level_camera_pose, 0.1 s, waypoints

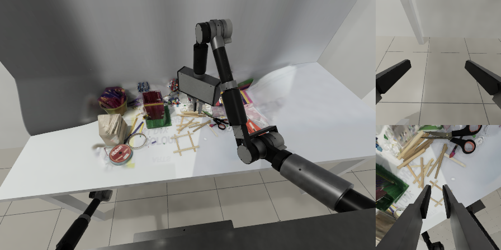R 38 475 467, 0 100 0, 82 0 -58, 17. L -477 996 458, -9 66 75, 99 -1 12, 82. Base. Head -7 50. Camera 611, 0 77 63, 100 0 0
R509619367500600500582500442017 L381749364491566575599499512082 B500500500 E500500

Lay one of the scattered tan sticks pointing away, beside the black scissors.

R509621366500600500579500439017 L381749364492566575599500512082 B499500500 E500499
